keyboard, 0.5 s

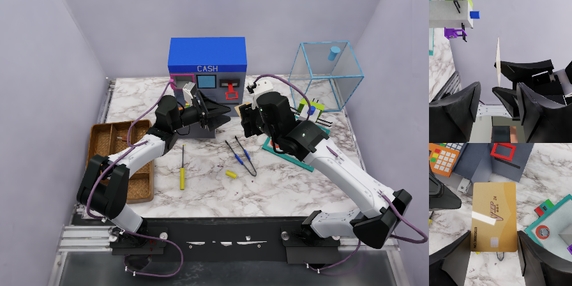R 106 671 468, -32 50 80, 92 -3 39, 54. L 24 679 496, 92 0 39, -1 -100 0, 45. Camera 979, -1 87 49, 100 1 0

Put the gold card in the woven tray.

R> x5 L> d22 f3 w10 e1 l1
